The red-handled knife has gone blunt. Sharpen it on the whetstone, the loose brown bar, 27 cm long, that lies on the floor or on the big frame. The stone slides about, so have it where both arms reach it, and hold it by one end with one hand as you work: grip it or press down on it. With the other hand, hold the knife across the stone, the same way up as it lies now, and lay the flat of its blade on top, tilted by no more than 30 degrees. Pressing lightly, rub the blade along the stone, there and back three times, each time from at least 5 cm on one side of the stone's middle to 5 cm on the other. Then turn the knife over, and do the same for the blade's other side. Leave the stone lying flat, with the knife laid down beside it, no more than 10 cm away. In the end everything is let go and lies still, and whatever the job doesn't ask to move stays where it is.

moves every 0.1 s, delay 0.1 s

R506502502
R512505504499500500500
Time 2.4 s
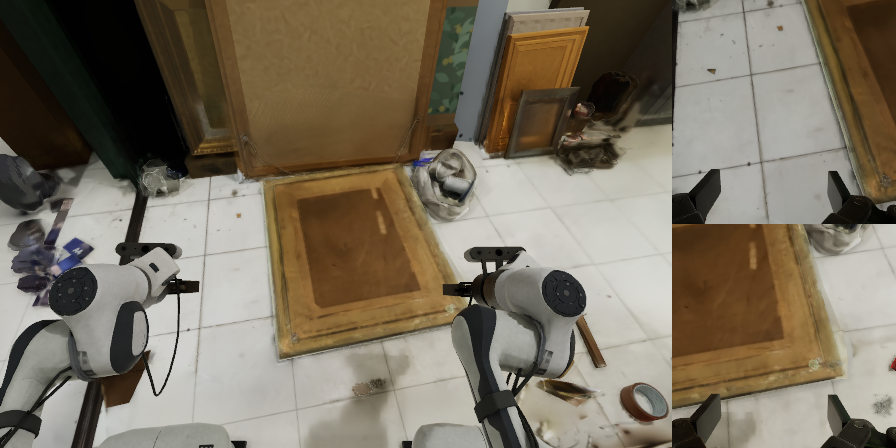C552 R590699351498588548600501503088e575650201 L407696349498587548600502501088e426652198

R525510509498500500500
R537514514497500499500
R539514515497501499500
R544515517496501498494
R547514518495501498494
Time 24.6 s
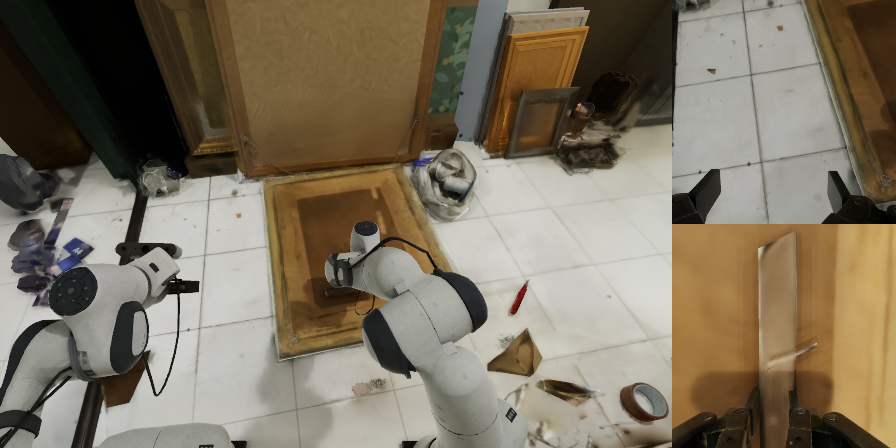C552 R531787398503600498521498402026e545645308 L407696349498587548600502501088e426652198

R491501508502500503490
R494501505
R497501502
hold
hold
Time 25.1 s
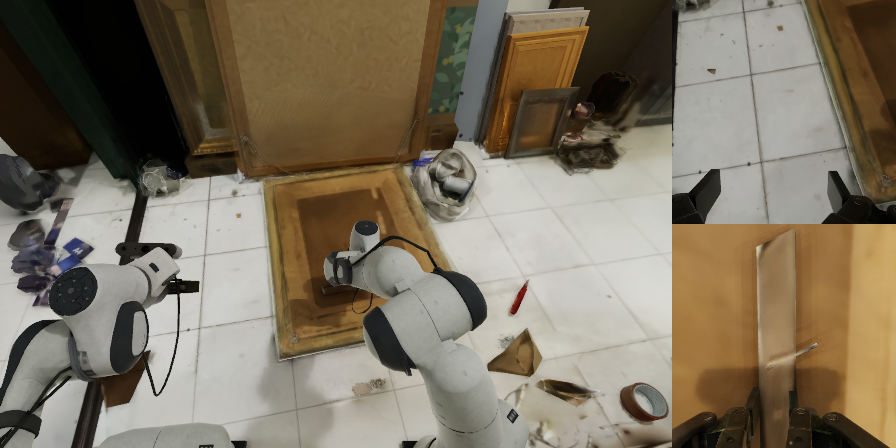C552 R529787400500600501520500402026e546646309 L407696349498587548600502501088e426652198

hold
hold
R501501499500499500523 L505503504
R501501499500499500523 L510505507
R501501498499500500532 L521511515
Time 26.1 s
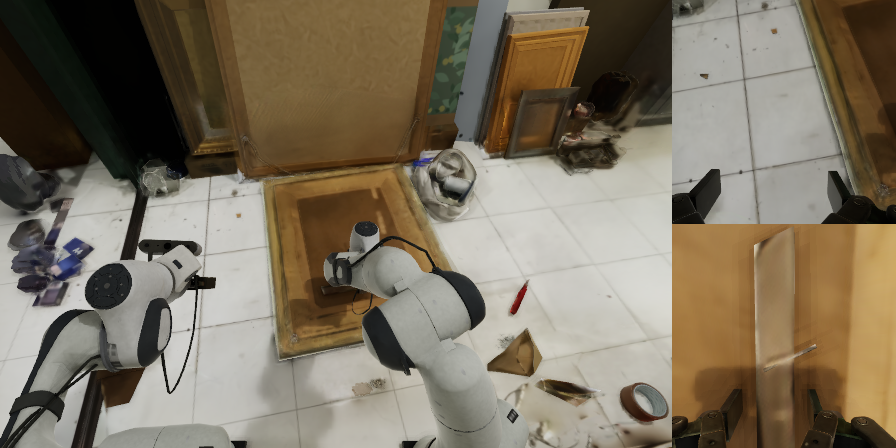C552 R529788400500600500521500402057e545646309 L415700355496587549600504500085e426648202

R501488500 L535518523499499497500
R505481498 L536518523499499497500
R510474496500499499500 L537518524499499497500
R514468495 L542518528
R514471493 L535514523
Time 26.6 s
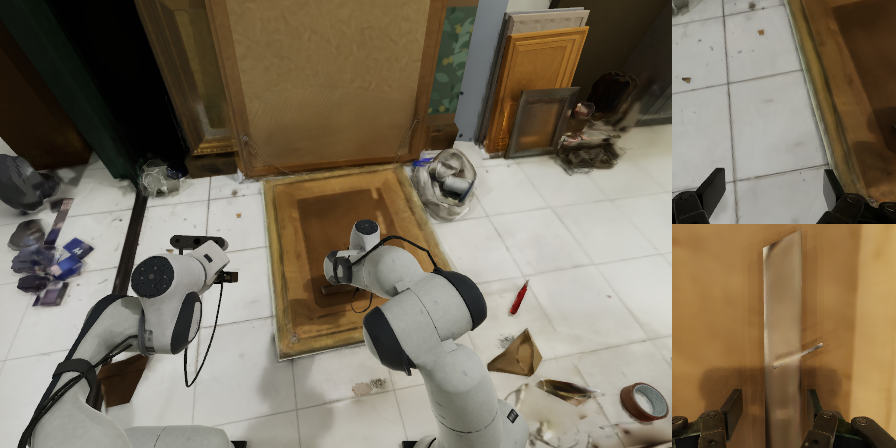C552 R529786402500600502521502402057e546645308 L426707363496587549600505500082e426640211

R523469488499497497505 L537515524499499497494
R531468485500495495505 L539516526499499497494
R539466483501494494505 L543517529499499497494
R531471482500495495500 L536514524499500497500
R534473480500494495500 L537516525499500496500
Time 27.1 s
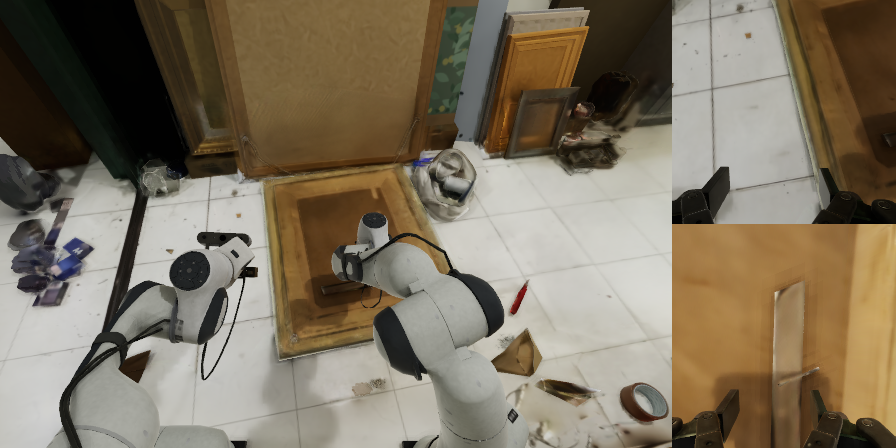C552 R537778403503600504524504403062e550641305 L438713370495587550600505500076e427633221

R538476479500494495500 L536517525499501496500
R545477479501493494500 L539519527499501496500
R536482481501494495500 L532515521499500497500
R537485482502494495509 L530516519500503496500
R539488483503493495509 L526516518501505496500
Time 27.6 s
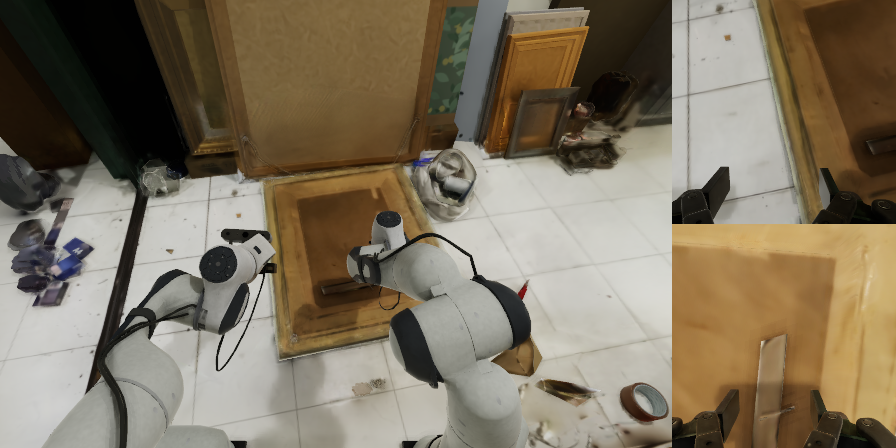C552 R549772401508600506530503405062e556636301 L448718376498587550600504498076e429628232

R545491484503493495508 L526518517502508496500
R536492484502494496500 L522516513501507496500
R537492484502494496500 L522518510501511496500
R539492485503494496500 L521519508502513495500
R546492485503493496500 L521520507503516495500
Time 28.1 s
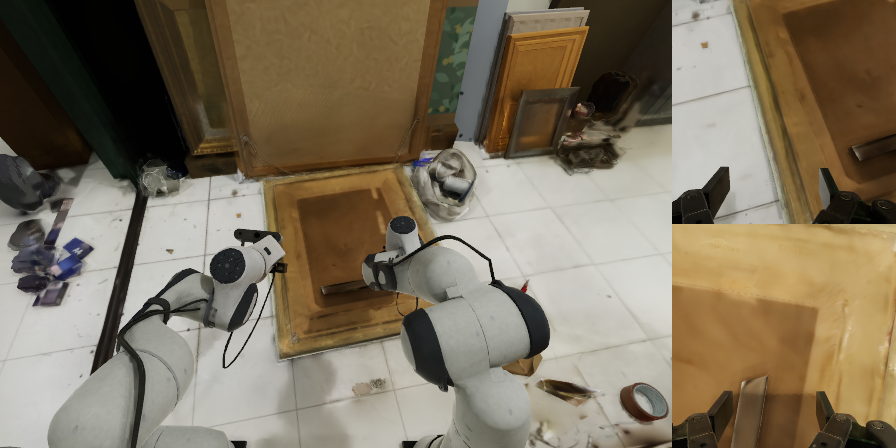C552 R564771398514599510537504407071e560633298 L456724381505585552599501490076e428625242

R538492486502494497500 L516519504502513496500
R539492485502494497500 L515521503502513496500
R539492486503493497500 L516521504503514496500
R544492486503493496500 L518522504504515495500
R535493486503494497500 L515519503503512496500
